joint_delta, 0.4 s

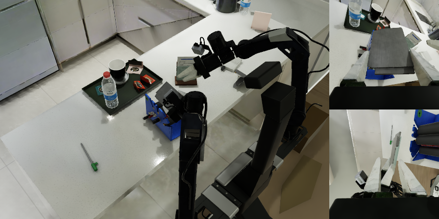R joints 31 104 -74 0 23 61, 375 -25 304, 45 76 -46, -4 -50 -86, 33. L joints -52 103 -44 -40 33 -40, 345 56 252, 90 -29 -32, -11 -87 48, 80. Camera -235 649 1148, 48 -45 -75, -69 -73 0

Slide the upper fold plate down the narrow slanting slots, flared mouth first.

R500500500500500500501 L498492489499500497488
